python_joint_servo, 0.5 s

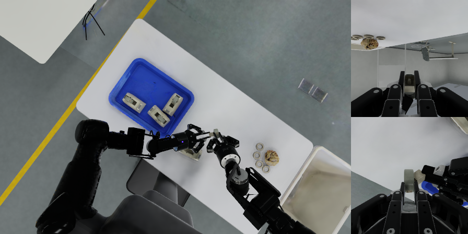R joints 73 -17 -18 90 105 -17 29, 365 -34 175, 37 35 -86, -71 71 -1, 18. L joints -32 11 3 -71 130 24 20, 344 -2 133, 66 -65 -37, 70 71 0, 17. Camera 306 148 1003, 3 2 -100, 56 -83 0
right.servo_j([1.267, -0.296, -0.318, 1.571, 1.825, -0.295, 0.512])
right.gripper.move(0.018)
left.servo_j([-0.564, 0.193, 0.056, -1.237, 2.262, 0.415, 0.343])
left.gripper.move(0.017)

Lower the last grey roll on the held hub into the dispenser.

right.servo_j([1.294, -0.287, -0.353, 1.574, 1.851, -0.270, 0.493])
right.gripper.move(0.000)
left.servo_j([-0.572, 0.176, 0.047, -1.215, 2.255, 0.433, 0.328])
left.gripper.move(0.011)
